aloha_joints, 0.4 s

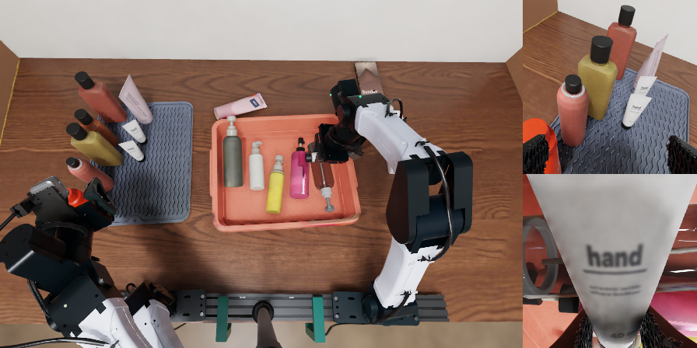R joints 11 118 88 -56 -17 95, 388 -139 78, 0 26 -97, -100 -8 -2, 29. L joints 46 33 30 -22 26 0, 224 387 243, 88 30 -37, 39 -91 17, 71. Camera 53 30 802, 36 -1 -93, 1 -100 2
[0.796, 0.575, 0.526, -0.379, 0.457, 0.007, 0.77, 0.186, 2.064, 1.538, -0.982, -0.288, 1.659, 0.31]

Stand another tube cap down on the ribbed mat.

[0.481, 0.566, 0.759, -0.620, 0.317, -0.004, 0.77, 0.195, 2.012, 1.700, -1.190, -0.277, 1.640, 0.00]
